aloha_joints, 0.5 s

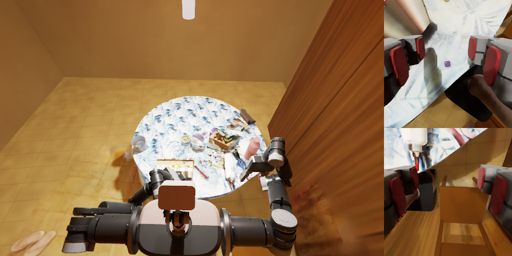R joints -34 73 -115 117 72 -146 -112, 340 -415 169, 1 3 -100, 1 -100 -3, 106. L joints -104 -122 162 -106 5 117 -18, 341 -2 58, 23 -35 -91, -83 -56 0, 79. Camera -126 -46 1246, 63 1 -77, 2 -100 0
[-1.809, -2.132, 2.821, -1.848, 0.081, 2.038, -0.320, 0.74, -0.594, 1.267, -2.004, 2.042, 1.258, -2.554, -1.957, 1.00]

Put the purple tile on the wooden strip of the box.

[-1.680, -2.144, 2.827, -1.825, 0.194, 1.993, -0.226, 0.73, -0.594, 1.267, -2.004, 2.042, 1.258, -2.554, -1.957, 1.00]
